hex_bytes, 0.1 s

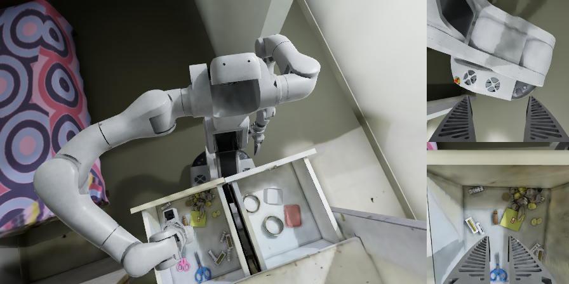R -121 905 -170, 1 100 -7, 95 1 32, 39. L 249 1323 274, -9 92 -39, -43 31 84, 119. Base. Camera 1055, 0 97 23, 100 0 0

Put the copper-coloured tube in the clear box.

8207FD8368048297ECA9D800800800800800800030800800800
